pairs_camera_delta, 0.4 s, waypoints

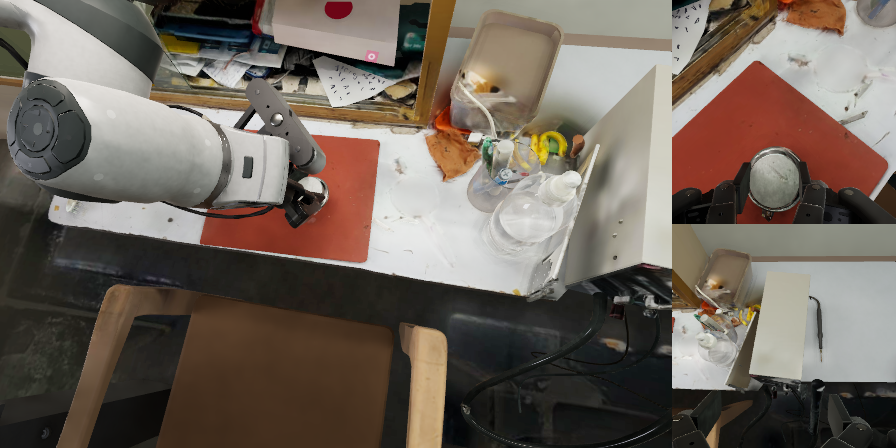R 348 35 176, 17 -19 97, 98 16 -14, 89. L -41 -53 575, 46 3 89, 54 78 -30, 43. Camera 594, -10 -29 -95

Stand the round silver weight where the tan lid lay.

L: position x=+132 y=-11 z=+1 rotation rx=-0.5 ry=-0.8 rz=-0.1 grip=-40
